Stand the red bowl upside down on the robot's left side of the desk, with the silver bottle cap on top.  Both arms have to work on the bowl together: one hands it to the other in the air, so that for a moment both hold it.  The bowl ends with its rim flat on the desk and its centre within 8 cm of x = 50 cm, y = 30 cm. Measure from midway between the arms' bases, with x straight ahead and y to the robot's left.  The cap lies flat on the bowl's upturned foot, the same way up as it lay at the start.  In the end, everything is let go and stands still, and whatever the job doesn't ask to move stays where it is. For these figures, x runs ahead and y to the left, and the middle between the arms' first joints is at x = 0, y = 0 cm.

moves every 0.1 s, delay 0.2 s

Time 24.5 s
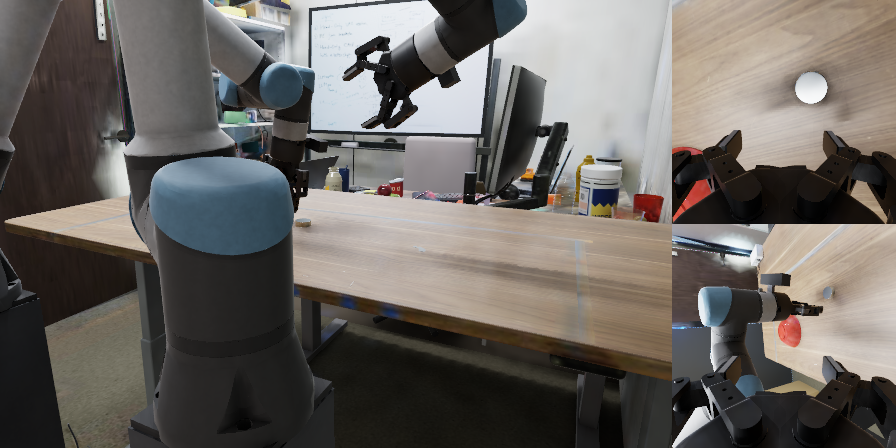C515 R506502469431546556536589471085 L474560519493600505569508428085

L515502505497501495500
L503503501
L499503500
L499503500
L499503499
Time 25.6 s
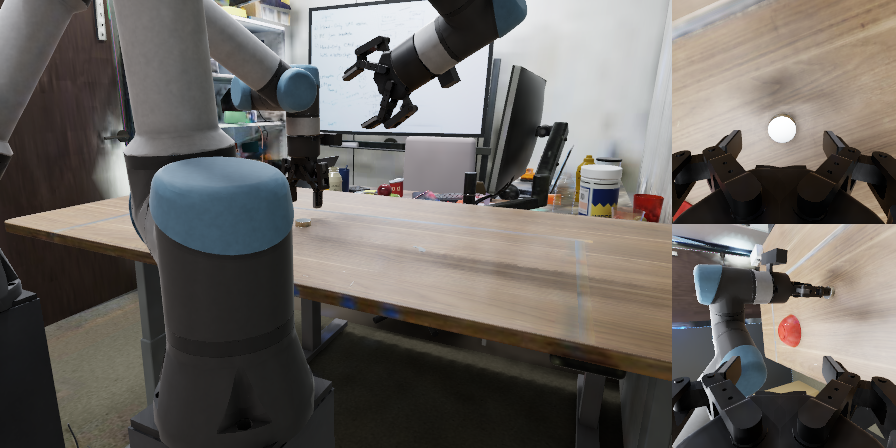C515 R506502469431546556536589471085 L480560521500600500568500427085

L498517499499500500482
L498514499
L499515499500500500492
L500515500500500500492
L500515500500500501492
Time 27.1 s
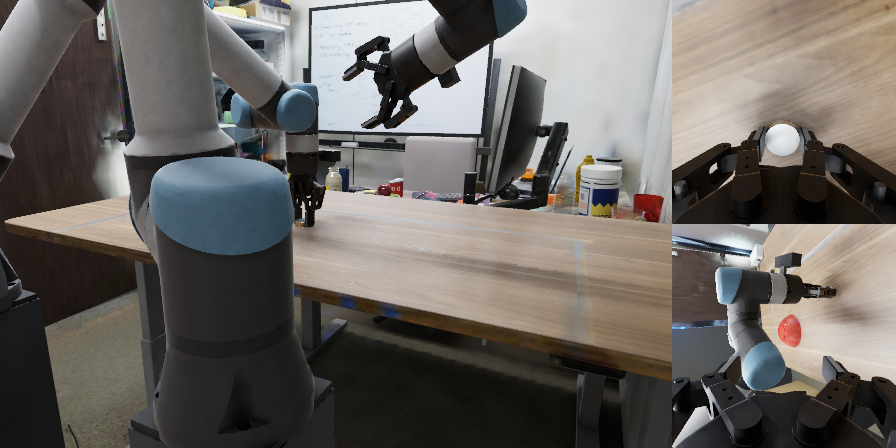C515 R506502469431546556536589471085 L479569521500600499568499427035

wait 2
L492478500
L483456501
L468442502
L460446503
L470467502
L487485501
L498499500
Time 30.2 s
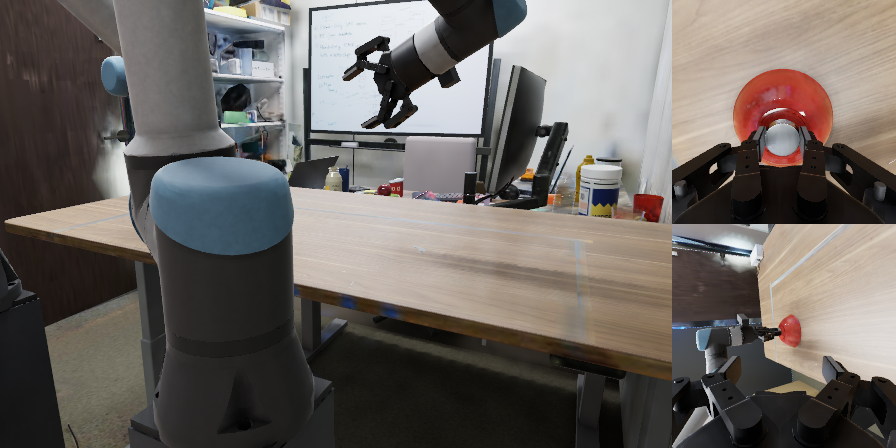C515 R506502469431546556536589471085 L410554525500600500568500427035

L500505499
L500503500
L500503500
L500503500501500501540
L500502500501500501540
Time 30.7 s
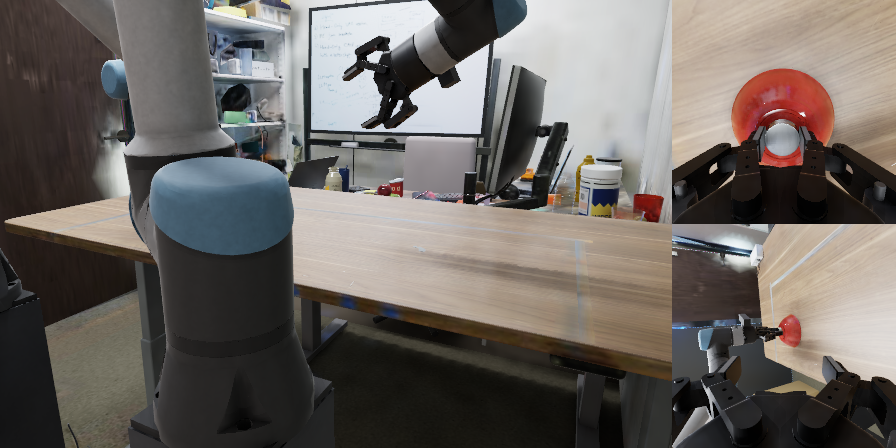C515 R506502469431546556536589471085 L410555525500600500568500427035

L500501499500500500540
L500500500500500500540
L500483500500500500531
L500466500500500500519
L501445500500500500508
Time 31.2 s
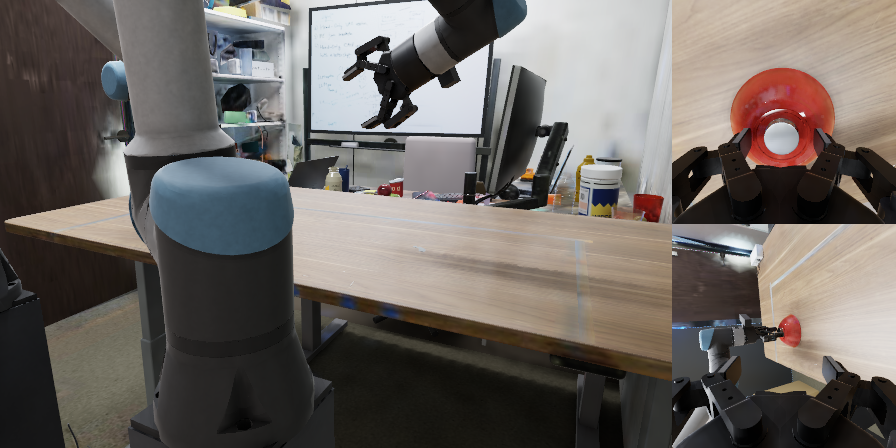C515 R506502469431546556536589471085 L410554525499600501568501427077

L501437500
L501455501
L501479500
hold
hold
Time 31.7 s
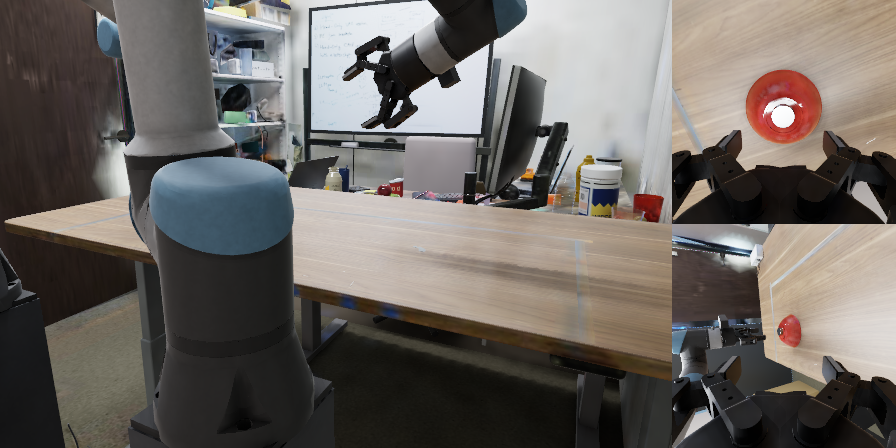C515 R506502469431546556536589471085 L410535525499600500568501427085

hold
hold
hold
hold
hold
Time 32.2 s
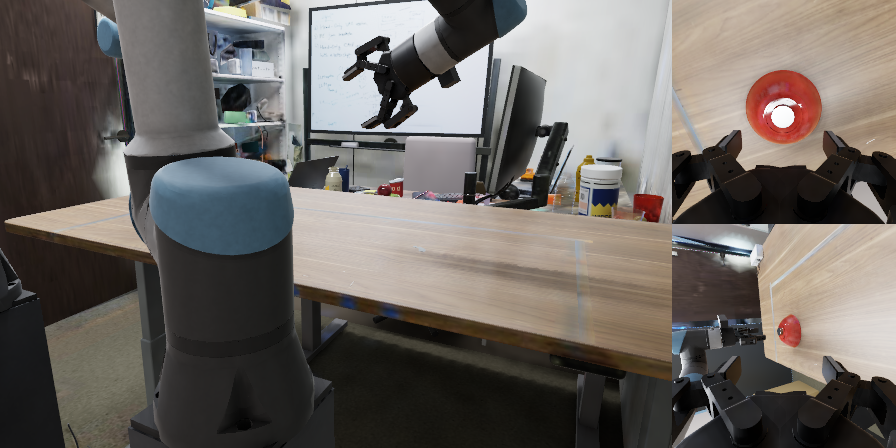C515 R506502469431546556536589471085 L410535525499600501568501427085

hold
hold
hold
hold
hold
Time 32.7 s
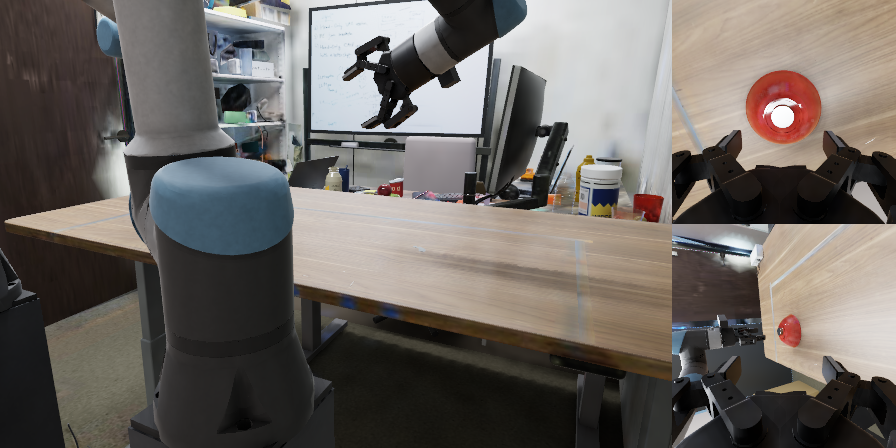C515 R506502469431546556536589471085 L410535525499600501568501427085

done
